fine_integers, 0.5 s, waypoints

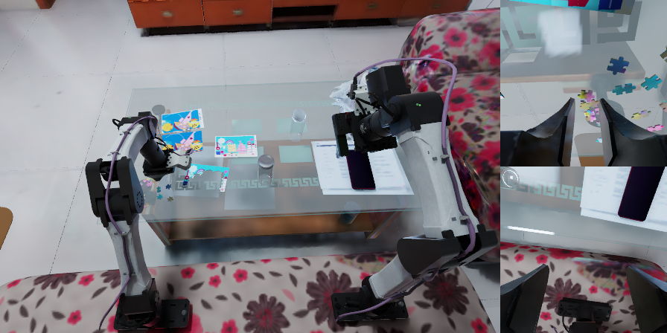R 326 -253 287, 48 7 -87, 15 -99 0, 85. L 436 335 29, -2 -18 -98, -100 5 1, 26. Camera -110 26 879, 56 -1 -83, -3 -100 -1
32605,-25310,28726,-29963,-2213,-7830,8525,43584,33459,2942,20680,-21729,1731,2623

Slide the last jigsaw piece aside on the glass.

32590,-25312,28729,-29970,-2222,-7813,8538,43755,33705,128,20764,-21671,1753,2674
